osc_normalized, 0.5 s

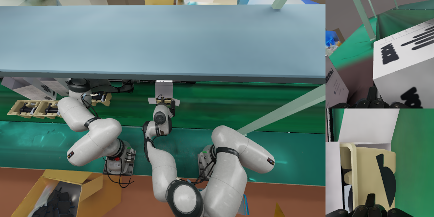R 380 42 90, 69 0 -72, -72 -1 -69, 0. L 658 91 74, 5 -98 -20, -93 3 -37, 0. Camera -100 -1 923, 46 4 -89, 5 -100 -2

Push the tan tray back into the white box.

[0.139, 0.001, -0.009, 0.000, 0.000, 0.000, 1.00, 0.000, -0.002, 0.002, 0.001, 0.001, -0.001, 1.00]
